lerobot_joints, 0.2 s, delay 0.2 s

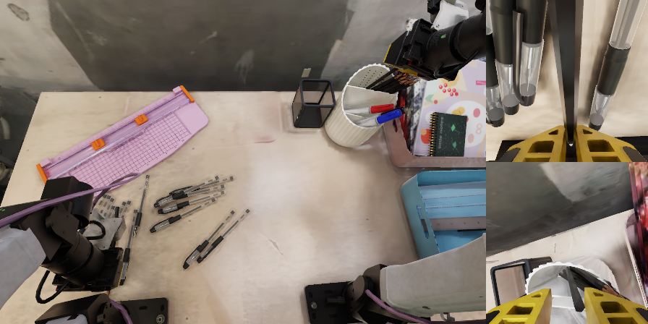R joints -20 100 90 -51 -15 5, 419 -338 201, 53 8 -85, -28 -92 -26, 23. L joints 7 67 25 -63 -3 10, 74 247 24, -26 1 -96, -5 -100 0, 6. Camera 72 4 571, 39 -6 -92, -7 -100 3
{"right_j1.pos": -20.2, "right_j2.pos": 100.2, "right_j3.pos": 89.7, "right_j4.pos": -50.7, "right_j5.pos": -14.6, "right_j6.pos": 4.6, "right_grip.pos": 25, "left_j1.pos": 7.4, "left_j2.pos": 67.0, "left_j3.pos": 24.9, "left_j4.pos": -63.0, "left_j5.pos": -2.5, "left_j6.pos": 10.0, "left_grip.pos": 7}

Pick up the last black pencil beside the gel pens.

{"right_j1.pos": -20.1, "right_j2.pos": 99.7, "right_j3.pos": 90.0, "right_j4.pos": -52.2, "right_j5.pos": -14.4, "right_j6.pos": 4.9, "right_grip.pos": 26, "left_j1.pos": -6.8, "left_j2.pos": 64.8, "left_j3.pos": 34.3, "left_j4.pos": -64.8, "left_j5.pos": 2.0, "left_j6.pos": 0.1, "left_grip.pos": 0}
